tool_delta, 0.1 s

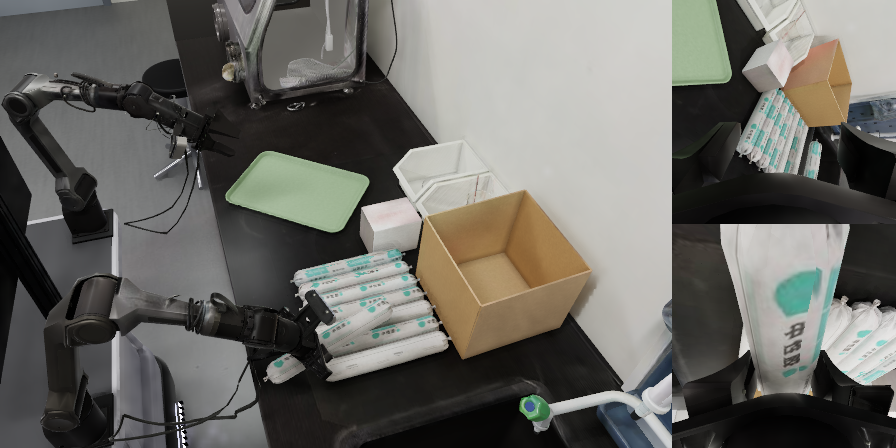R -30 932 587, 45 82 36, -53 -8 84, 40. L -238 721 1002, 87 49 -7, 42 -82 -39, 75. Camera 1039, 0 70 71, 100 0 0

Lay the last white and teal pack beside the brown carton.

R488440491519491509487 L499473514510498501499
